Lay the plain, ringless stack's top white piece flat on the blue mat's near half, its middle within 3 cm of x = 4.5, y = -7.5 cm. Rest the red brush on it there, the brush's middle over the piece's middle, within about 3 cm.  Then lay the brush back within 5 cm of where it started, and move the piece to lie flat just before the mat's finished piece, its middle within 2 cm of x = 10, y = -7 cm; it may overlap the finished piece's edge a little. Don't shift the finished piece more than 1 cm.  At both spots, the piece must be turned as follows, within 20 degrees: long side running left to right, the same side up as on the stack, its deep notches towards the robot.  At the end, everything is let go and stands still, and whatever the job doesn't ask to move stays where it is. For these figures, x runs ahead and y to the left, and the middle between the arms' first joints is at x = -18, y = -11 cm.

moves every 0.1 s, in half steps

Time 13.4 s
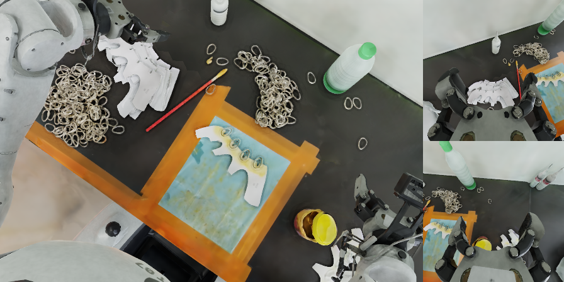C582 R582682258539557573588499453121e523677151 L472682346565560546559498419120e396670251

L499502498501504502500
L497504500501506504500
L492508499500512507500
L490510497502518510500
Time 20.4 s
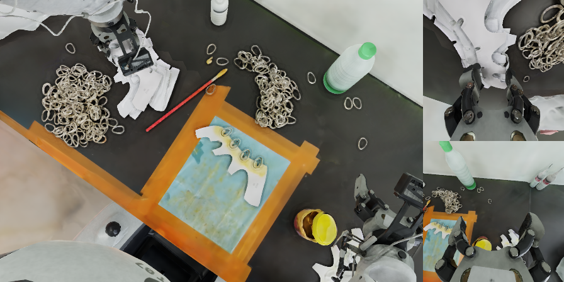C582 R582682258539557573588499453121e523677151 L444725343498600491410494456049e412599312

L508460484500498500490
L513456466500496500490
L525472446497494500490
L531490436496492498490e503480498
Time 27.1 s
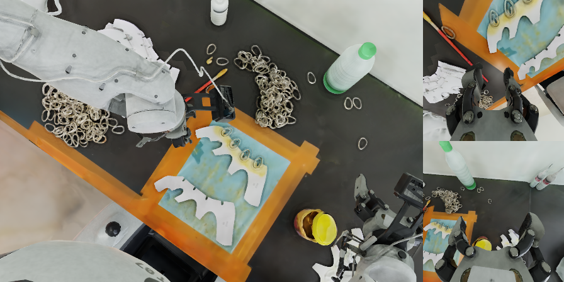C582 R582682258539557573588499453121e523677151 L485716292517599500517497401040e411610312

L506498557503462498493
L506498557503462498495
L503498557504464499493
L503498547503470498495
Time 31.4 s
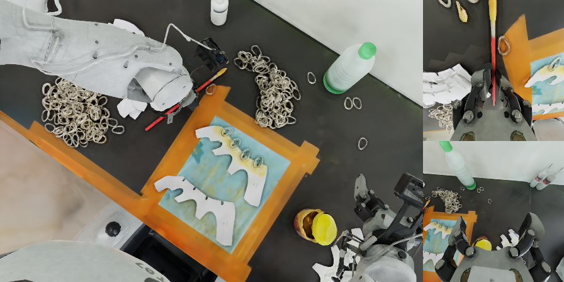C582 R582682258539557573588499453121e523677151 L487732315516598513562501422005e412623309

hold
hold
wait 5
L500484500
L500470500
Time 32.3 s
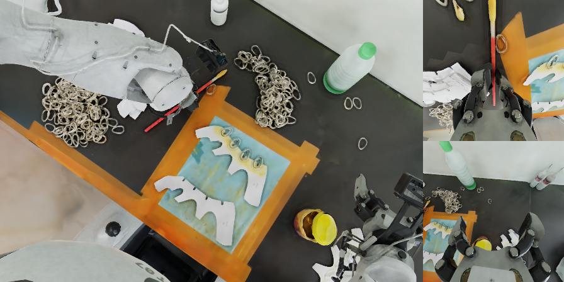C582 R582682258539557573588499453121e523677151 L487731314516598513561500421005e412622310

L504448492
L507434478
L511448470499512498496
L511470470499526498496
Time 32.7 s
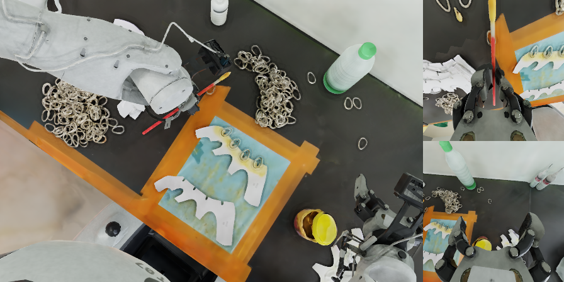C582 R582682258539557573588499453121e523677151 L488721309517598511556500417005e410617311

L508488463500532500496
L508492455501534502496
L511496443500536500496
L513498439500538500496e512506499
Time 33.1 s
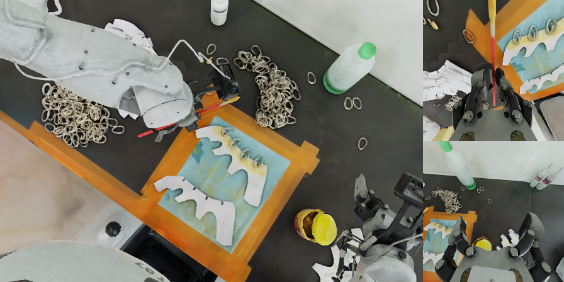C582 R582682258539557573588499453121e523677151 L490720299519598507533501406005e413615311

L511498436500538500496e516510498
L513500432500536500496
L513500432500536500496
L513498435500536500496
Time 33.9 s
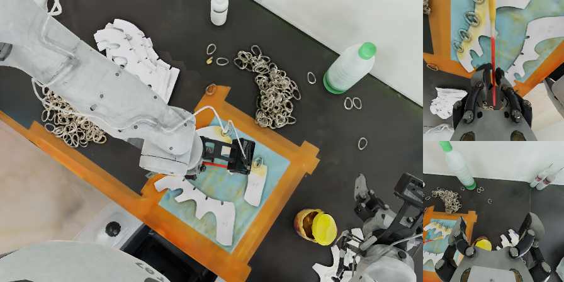C582 R582682258539557573588499453121e523677151 L494720272520598497479501402005e425617311

L512498438500536500496e536514492
L513498432498536501496
L513500435500536500496
L513500439500538500496
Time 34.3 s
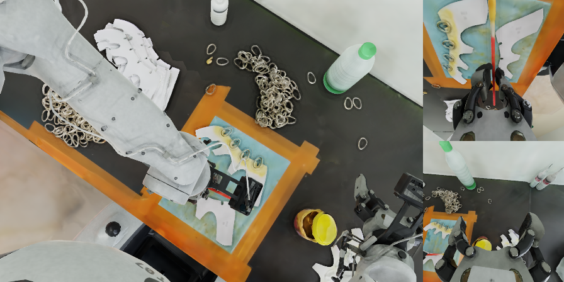C582 R582682258539557573588499453121e523677151 L496720258517598491453500412005e434618309

L509502454500536500496
L509504471502534499496
L507518483503518500496
L510526486e512530489
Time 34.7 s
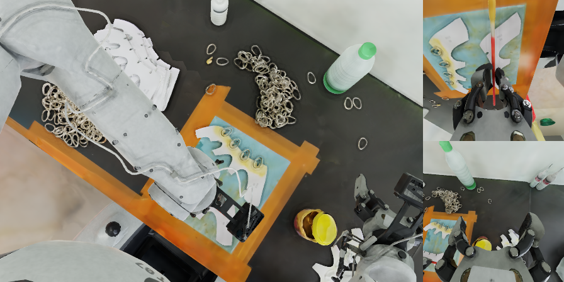C582 R582682258539557573588499453121e523677151 L498722251515598489437501422005e440619307

L505530487e505534489
L502524486
L506518491
L503510498
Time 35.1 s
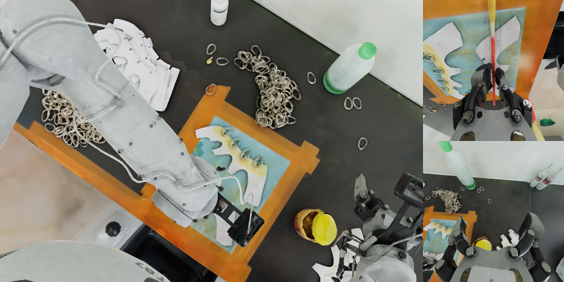C582 R582682258539557573588499453121e523677151 L498726249515598488437500422005e442624305

L503510500
L502514503
L501516502
L501516502
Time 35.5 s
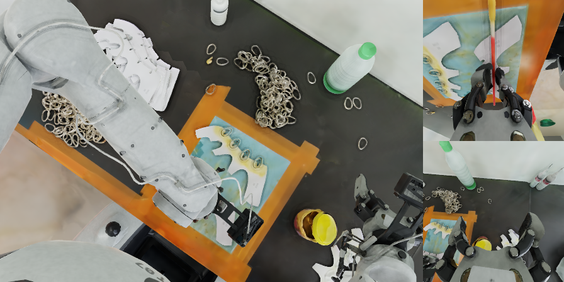C582 R582682258539557573588499453121e523677151 L498729249515598488437501422005e442625305

L502514503
L502508503
hold
hold
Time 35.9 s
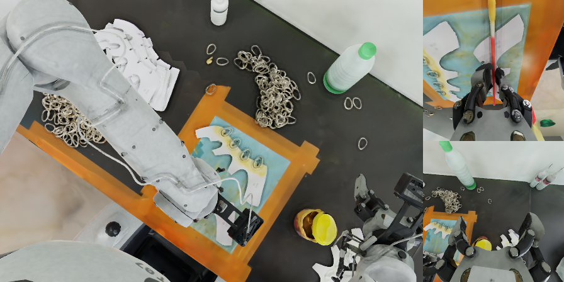C582 R582682258539557573588499453121e523677151 L498730249515598489437501422005e442626304

hold
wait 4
L500500500500500500522
L500500500500500500522
L500500500500500500516
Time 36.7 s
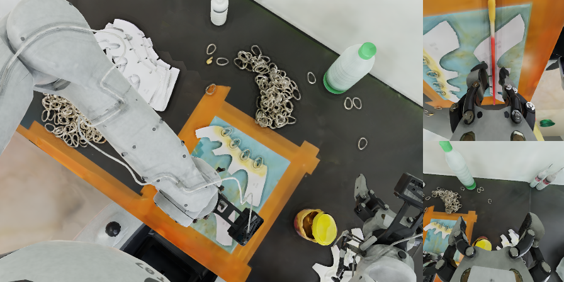C582 R582682258539557573588499453121e523677151 L498730249515598489437501422023e442626304

hold
hold
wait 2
L500488500
L500476500
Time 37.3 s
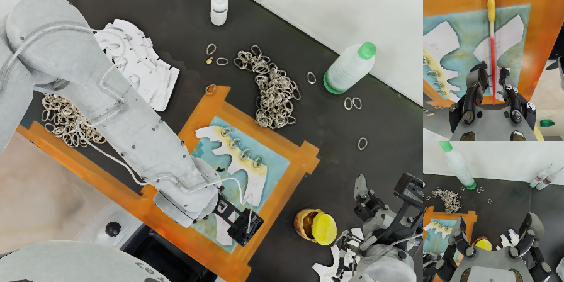C582 R582682258539557573588499453121e523677151 L498729249515598489437500422025e442625305

L501462502
L501456502
L501460502
L501468502
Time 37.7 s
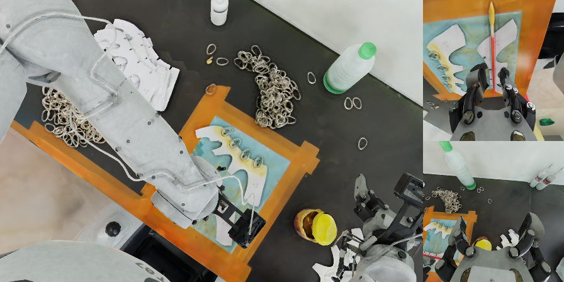C582 R582682258539557573588499453121e523677151 L498722249515598488437500422025e441621306

L501484502
L501494502
hold
hold
L498510501
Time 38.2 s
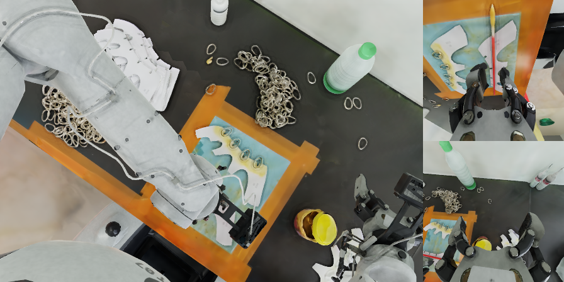C582 R582682258539557573588499453121e523677151 L499720249515598488437501422025e441621306

L498524501
L498532501499500498500
L496530498
L494526499
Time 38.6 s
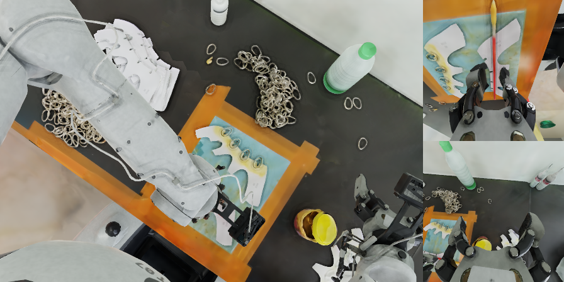C582 R582682258539557573588499453121e523677151 L499725249516598488438501422025e441623306

L497522500
L499518498
L499516498
L498516497
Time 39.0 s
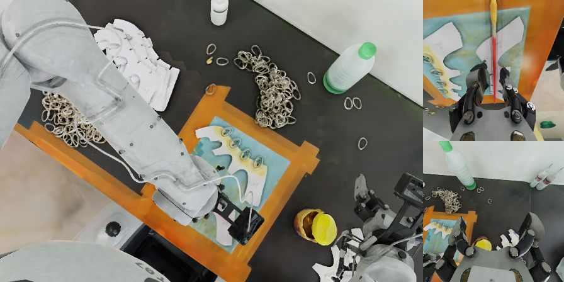C582 R582682258539557573588499453121e523677151 L499729249516598488438501422025e441625305

L496516498
L497512500
L497506500e492510499
Le493508500
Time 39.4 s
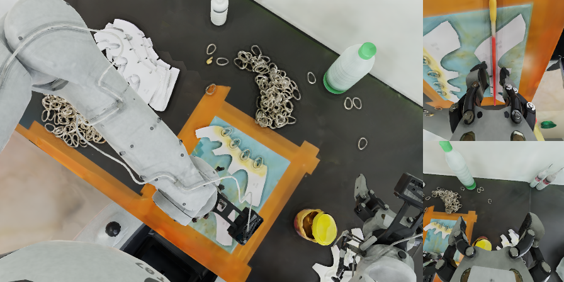C582 R582682258539557573588499453121e523677151 L498730249516598488437501422025e441626304

L499502498497498500475
L499502498498500501475
L499502498500500500487
hold
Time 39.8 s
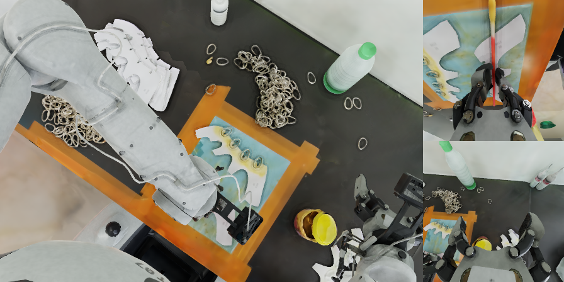C582 R582682258539557573588499453121e523677151 L498730249516598488438501422005e441627304

hold
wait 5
L500484500
L500468500
L499448520
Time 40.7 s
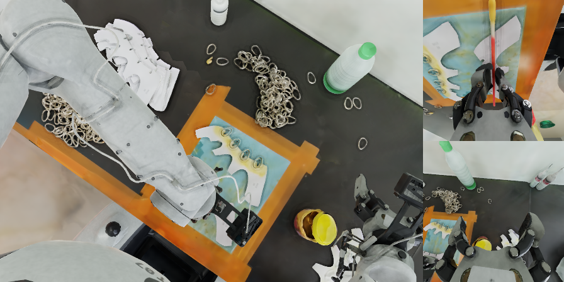C582 R582682258539557573588499453121e523677151 L498727249516598487438500422005e439625305

L498438538
L500458542502484499496
L500480534500470500496
L493494542500464500496e456512507
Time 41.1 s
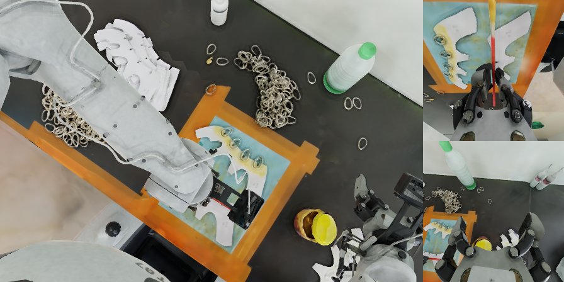C582 R582682258539557573588499453121e523677151 L497720257518598490449501414005e433621309

L490498556500462500496e447512508
L488500562500462500496
L487498565500462500496
L488498567500462500496
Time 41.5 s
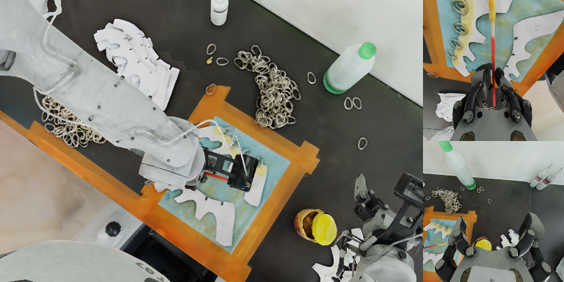C582 R582682258539557573588499453121e523677151 L495720269520598495475501403005e423622310

L488500567500462500496
L490500569500462500496
L488500570500462500496
L488500570500462500496
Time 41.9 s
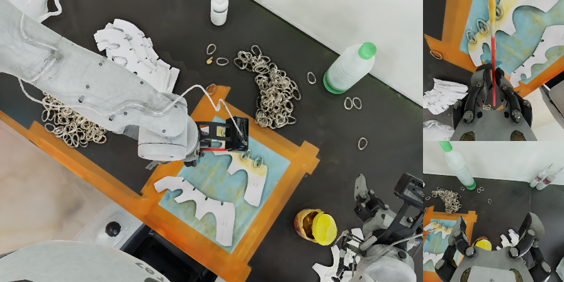C582 R582682258539557573588499453121e523677151 L492719282521598500502500400004e415621310

L488500570500462500496
L490500569500462500496e467512494
L488500570501462502496e468514493
L487502568500462500496
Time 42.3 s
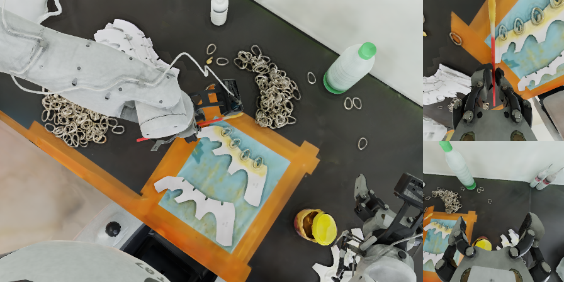C582 R582682258539557573588499453121e523677151 L490720295520598506529500404004e409623309

L488500570500462500496
L489500564500462500496
L492500557502462499496
L490508549500466500496
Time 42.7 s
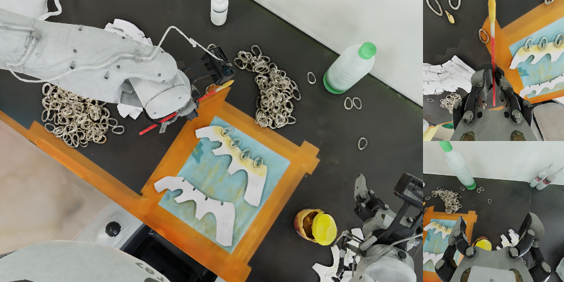C582 R582682258539557573588499453121e523677151 L488720307518598511553500415004e406624308

L491516543500468500496
L493526532501482502496
L497532520
L499530513
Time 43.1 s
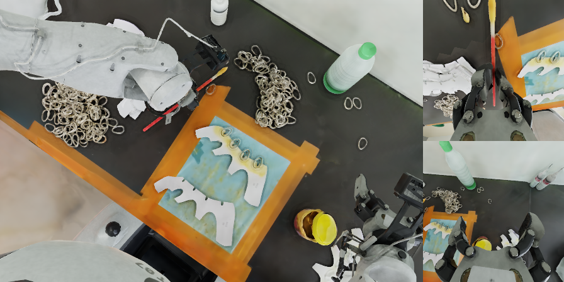C582 R582682258539557573588499453121e523677151 L487725313516598513562501421004e406627308

L498526511
L499520508
L499512506e498514494
L500510503e498514494
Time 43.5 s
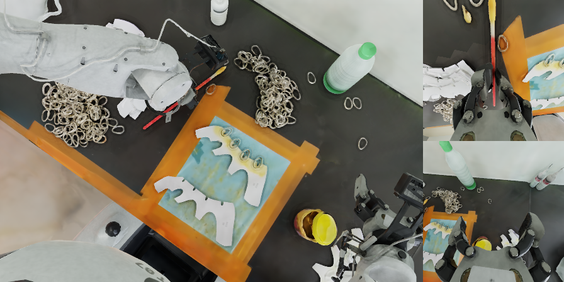C582 R582682258539557573588499453121e523677151 L486728315515598514562501421004e406629307

L502512499
L503514500
L503514500
L501514502
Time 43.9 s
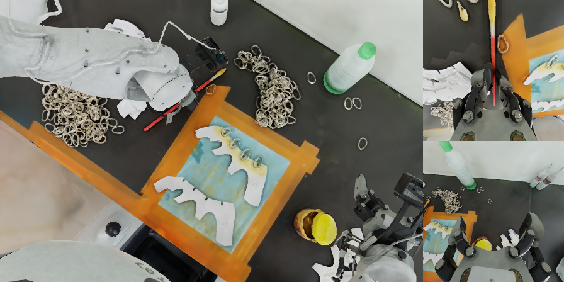C582 R582682258539557573588499453121e523677151 L486731314516598513562501422004e407630306

L501508502
hold
hold
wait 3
L500500500500500500522
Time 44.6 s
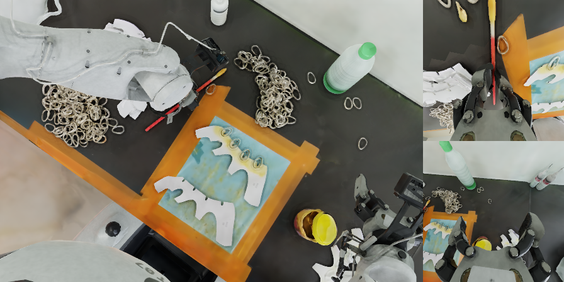C582 R582682258539557573588499453121e523677151 L487732314516598513562501422005e407631306

L500500500500500500522
L500500500500500500516
hold
hold
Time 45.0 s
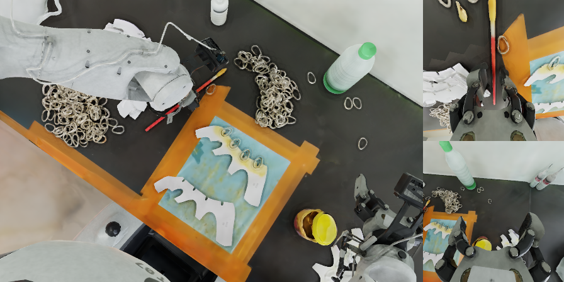C582 R582682258539557573588499453121e523677151 L487732314516598513562501422023e407631306

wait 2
L500484500
L500468500
L501452487500502500500
L503444473499504498500
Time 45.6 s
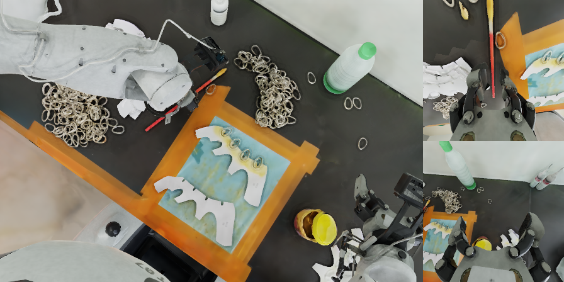C582 R582682258539557573588499453121e523677151 L486727313515598513562501421023e406629307

L505460469499518498506
L503480473498532501506
L500490461496536505508
L500490451496536505506
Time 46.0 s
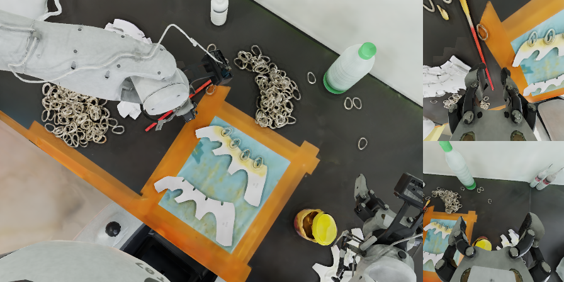C582 R582682258539557573588499453121e523677151 L486722306515599508546500411029e405625308

L503490442498538504508
L503490442498538504505e507504500
L502490440495538503507e507506500
L503492439494536502505
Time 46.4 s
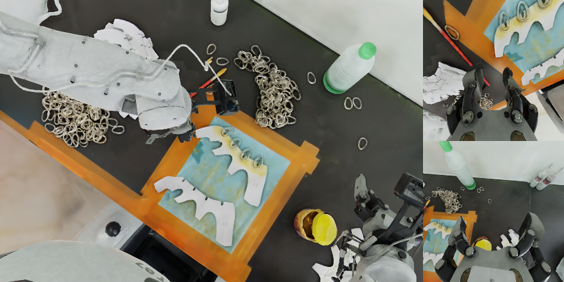C582 R582682258539557573588499453121e523677151 L486720294514599501519498402038e407625308

L502492440495536503508
L503490442498538504506
L503490442498538504508
L502492440495538503506
